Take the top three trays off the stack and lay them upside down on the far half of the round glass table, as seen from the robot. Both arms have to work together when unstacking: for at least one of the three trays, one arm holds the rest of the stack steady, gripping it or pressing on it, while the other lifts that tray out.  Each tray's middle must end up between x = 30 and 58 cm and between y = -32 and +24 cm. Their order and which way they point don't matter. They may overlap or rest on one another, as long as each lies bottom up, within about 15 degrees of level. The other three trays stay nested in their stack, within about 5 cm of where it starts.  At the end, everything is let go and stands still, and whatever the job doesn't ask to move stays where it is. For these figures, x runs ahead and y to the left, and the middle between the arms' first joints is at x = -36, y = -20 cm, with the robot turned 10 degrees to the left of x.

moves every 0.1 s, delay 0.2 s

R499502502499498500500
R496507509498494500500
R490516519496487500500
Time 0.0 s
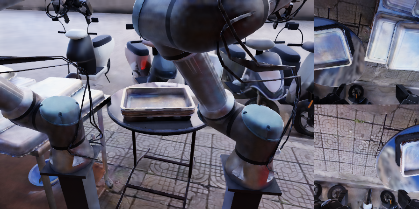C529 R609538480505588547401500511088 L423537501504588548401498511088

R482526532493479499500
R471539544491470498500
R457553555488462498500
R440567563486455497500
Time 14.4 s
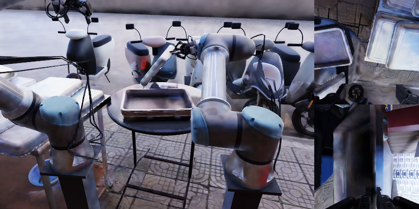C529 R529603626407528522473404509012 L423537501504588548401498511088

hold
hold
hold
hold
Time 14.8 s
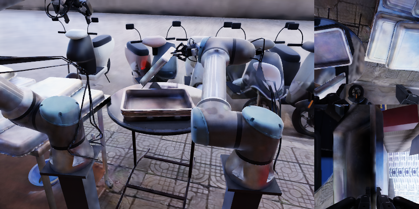C529 R530604627406526523476403510012 L423537501504588548401498511088

hold
hold
hold
hold
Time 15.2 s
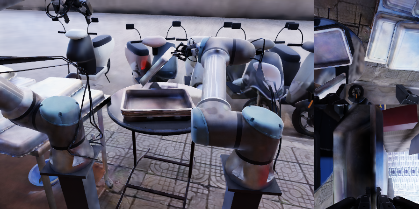C529 R530604627406525523476403510012 L423537501504588548401498511088

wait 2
R502506499
R504511498
R506516498
R508520498
R509522498
R509522498
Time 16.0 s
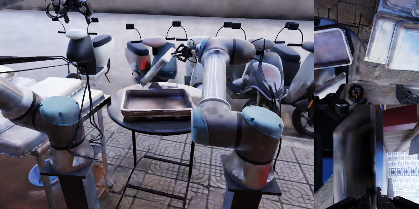C529 R530606626406525523476403510012 L423537501504588548401498511088

R510522497
R511522497
R511522497
R513521497
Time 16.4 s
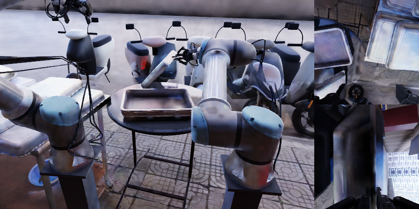C529 R532611626406525523476403510012 L423537501504588548401498511088

R514522496
R515522495
R516522495
R517522495
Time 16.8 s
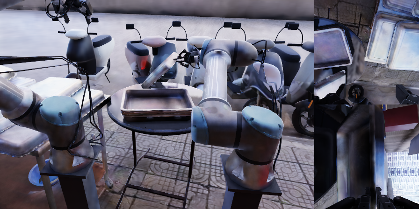C529 R535616625406525523477403509013 L423537501504588548401498511088

R516521495
R516522495
R516522495
R515522495500500501490
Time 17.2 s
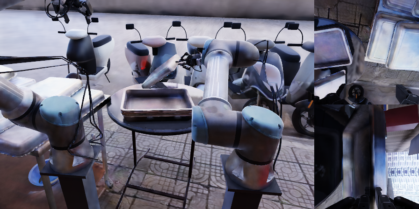C529 R539620624406525523477403509014 L423537501504588548401498511088

R515522495
R514523495
R514523495
R514523495
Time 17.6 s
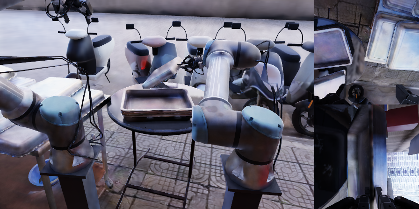C529 R543625623406524523478403509015 L423537501504588548401498511088

R513523495
R513523496500500501490
R512523496
R512524496
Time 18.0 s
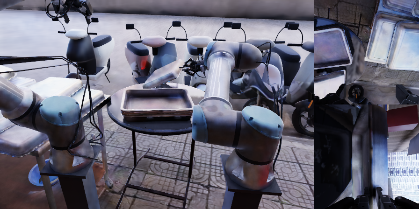C529 R546629622406524523478403509016 L423537501504588548401498511088

R512523496
R511524496
R511524497
R510524497
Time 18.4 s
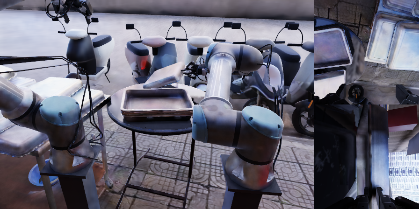C529 R548634621405523523479403509016 L423537501504588548401498511088

R509522497
R508520497
R507520497499500499524
R506521498499500497524
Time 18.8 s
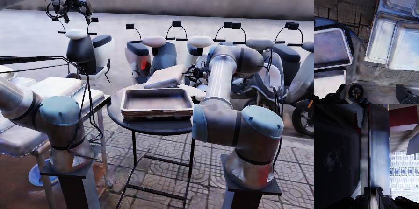C529 R551640620405522523479403509017 L423537501504588548401498511088

R505523498498500494524
R505525498498499492524
R505525498498499490518
R505526498497499487500
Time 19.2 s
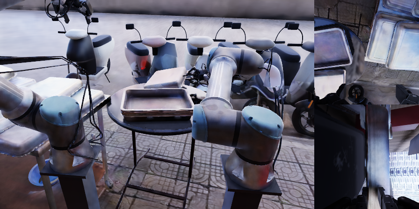C529 R552644619406525523477403510030 L423537501504588548401498511088

R505525498496499485500
R504522499496500485500
R505520498495499481500
R507518498494499477500
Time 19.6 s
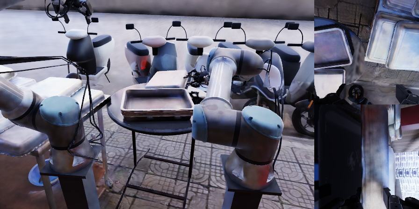C529 R553651619408534521468406512041 L423537501504588548401498511088

R509513498494499473500
R511509498493499470500
R511504498493499468500
R511499498492499467500
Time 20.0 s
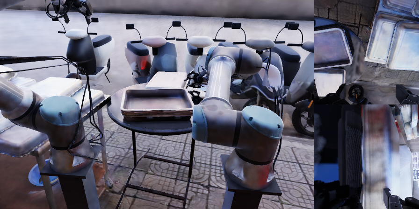C529 R555656618417553518449416517041 L423537501504588548401498511088

R510491499492499466500
R509484500492499466500
R507481495493499468512
R505479491493499471512
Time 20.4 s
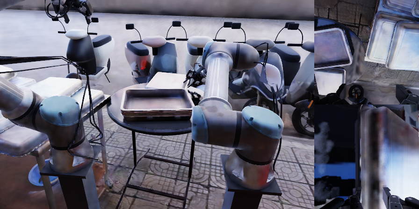C529 R557657617432572513430431521041 L423537501504588548401498511088

R503480488494499474512
R502480485494499476512
R501481484495499477500
R500482483495499477500
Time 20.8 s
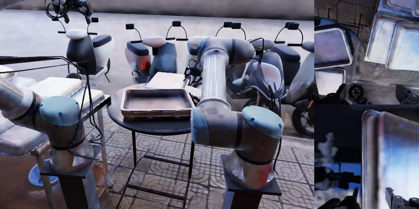C529 R559652615455589507414454524053 L423537501504588548401498511088

R500486487496499483500
R500490491497500488500
R500493495499500493500
R500496498500500496500
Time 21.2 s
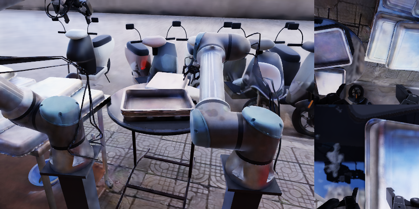C529 R559649611470595503408470524053 L423537501504588548401498511088

R500497500
R500497500
R500498501
R500498501
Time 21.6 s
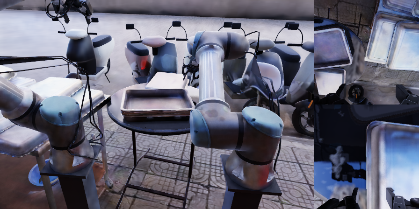C529 R559648611472596503407473524053 L423537501504588548401498511088

R500498501
R500498501
R500498501
R500498501
R500498501
R500498501
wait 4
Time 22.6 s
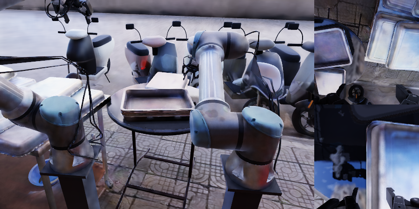C529 R559648611473596503407473524053 L423537501504588548401498511088

hold
R497500498500499500500
R491498493500495500500
R481495485501490499500
R470492474501482498500
R458488463502475497500
R447484450503468496500
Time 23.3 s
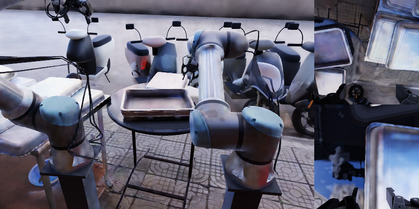C529 R557647610473596503406473521053 L423537501504588548401498511088

R439482437504461496500
R432480424504455496500
R429479410504450496500
R428479398504446496500
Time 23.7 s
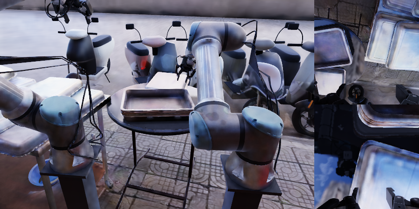C529 R545643599476597499403476496053 L423537501504588548401498511088

R430480386504444496500
R448486409503456497500
R452487402503455497500
R456489395502454497500
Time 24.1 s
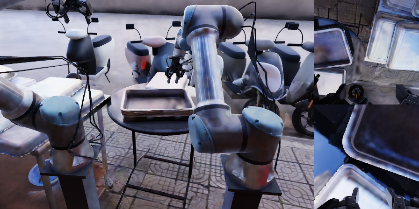C529 R528638576481598493413480455053 L423537501504588548401498511088

R457490382502449497500
R468493404501460498500
R472495399501458499500
R477497396501458499500
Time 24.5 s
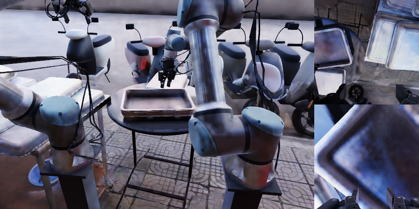C529 R515634548488599489440484421053 L423537501504588548401498511088

R481498389500456499500
R485500387500456499500
R490501392500458499500
R494502404500463499500
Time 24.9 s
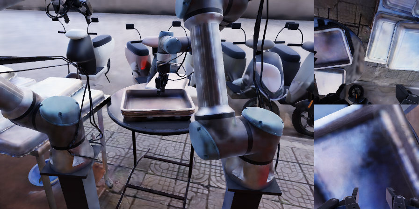C529 R510633523493599486471485406053 L423537501504588548401498511088

R497503421499470499500
R499503442499478499500
R500503463499486500500
R501502478499492500500
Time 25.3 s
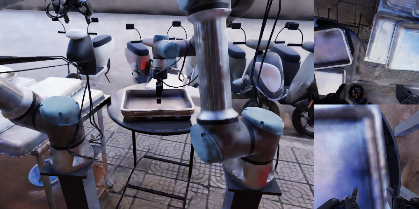C529 R508633502498599485500485401053 L423537501504588548401498511088

R501502488500496500500
R501501494
R501501497
R501501498
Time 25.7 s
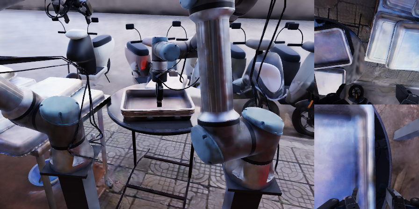C529 R509633497499599484506485401053 L423537501504588548401498511088

R500501498
R500502498
R500502499
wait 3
R500507499
R500513499
R500519500
R499522500
R499524500
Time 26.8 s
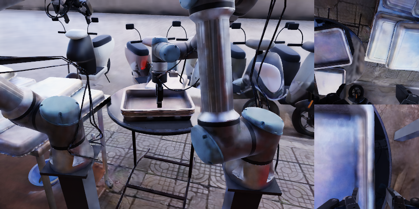C529 R509635496499599485506485401053 L423537501504588548401498511088

R500524500
R500524499
R500524499
R500524499
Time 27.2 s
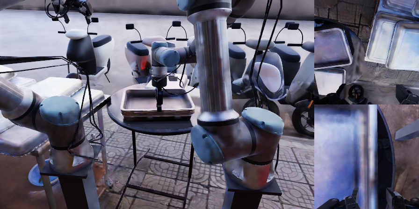C529 R508640497499599485506485401053 L423537501504588548401498511088

R500520499
R500516499
R500511499
R500506499
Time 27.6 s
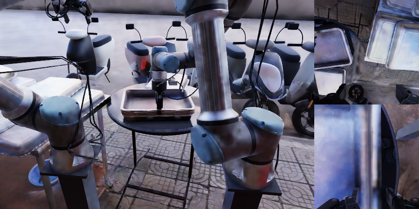C529 R508646497499599485506485401053 L423537501504588548401498511088

R500503500499500500460
R500502500499500500460
R500501500499500500460
hold
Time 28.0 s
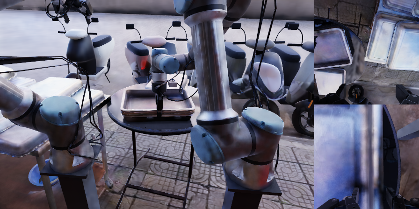C529 R508647496499599485506485401053 L423537501504588548401498511088

R500498500500500500460
R501496499500500500464
R501490499500500500464
R501484500501500500464
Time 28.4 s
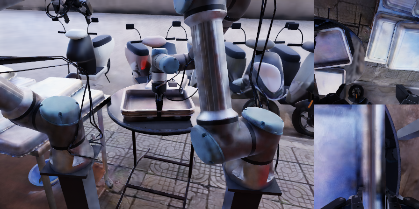C529 R508647497499599484506484401037 L423537501504588548401498511088

R501480501504500500490
R501477502506500500490
R500476502511500501466
R500476502515500501468
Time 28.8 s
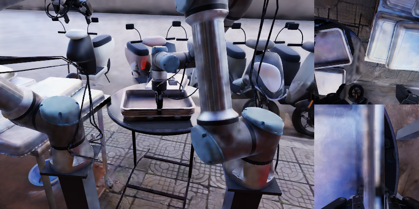C529 R508643497499599486507486401032 L423537501504588548401498511088

R500475503519500501470
R500475504522500501473
R500475505525501502475
R500475505527501502477
